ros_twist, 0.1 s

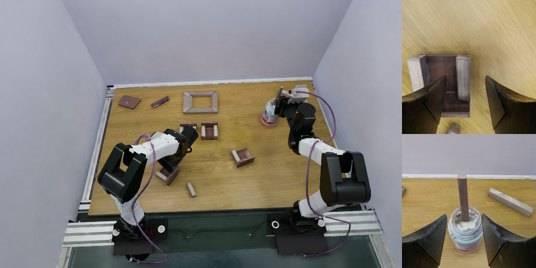R 460 -299 208, 100 4 -5, 4 -100 0, 46. L 269 191 42, 29 45 -85, 79 -61 -5, 52. Camera -171 49 970, 53 0 -85, -4 -100 -2

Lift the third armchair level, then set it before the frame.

right_twist: {linear: {x: 0.000, y: 0.000, z: 0.000}, angular: {x: 0.00, y: 0.00, z: 0.00}}
right_gripper: {position: 0.046}
left_twist: {linear: {x: -0.008, y: -0.008, z: 0.069}, angular: {x: -0.03, y: 0.18, z: -0.59}}
left_gripper: {position: 0.052}
